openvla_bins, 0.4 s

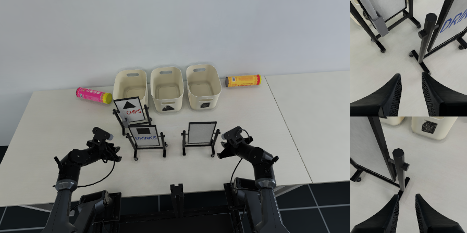R 226 117 838, -28 -11 96, 88 -42 21, 23. L -267 136 830, 31 -3 95, 88 38 -28, 26. Camera 941, -3 -55 -84

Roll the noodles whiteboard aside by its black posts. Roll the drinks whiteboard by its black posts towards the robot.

126 129 131 125 124 122 53 140 128 141 134 149 160 64
